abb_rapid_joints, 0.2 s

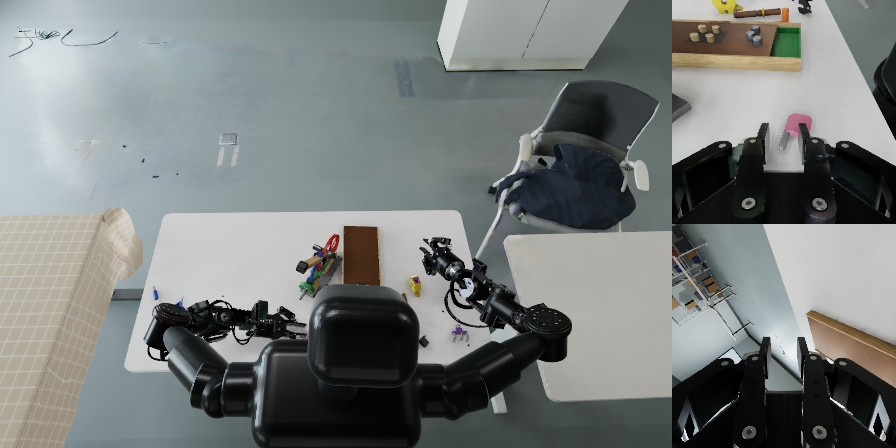R joints 58 -57 -2 85 31 0 7, 496 -297 171, 80 32 -50, -59 30 -75, 28. L joints -46 36 18 -70 127 36 -28, 250 107 18, 5 -87 -49, -100 -6 0, 30. Camera -134 13 1267, 54 -1 -84, 1 -100 2
T_ROB_R: MoveAbsJ [57.8,-57.1,-2.1,84.8,31.4,0.4,7.2], vmax, fine, tool0;
T_ROB_R: g_MoveTo 27.7;
T_ROB_L: MoveAbsJ [-46.4,35.9,17.9,-70.4,127.4,35.7,-27.6], vmax, fine, tool0;
T_ROB_L: g_MoveTo 30.1;

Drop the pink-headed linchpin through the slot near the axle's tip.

T_ROB_R: g_MoveTo 28.3;
T_ROB_L: MoveAbsJ [-46.3,36.1,17.9,-71.1,128.3,35.4,-26.7], vmax, fine, tool0;
T_ROB_L: g_MoveTo 0.0;
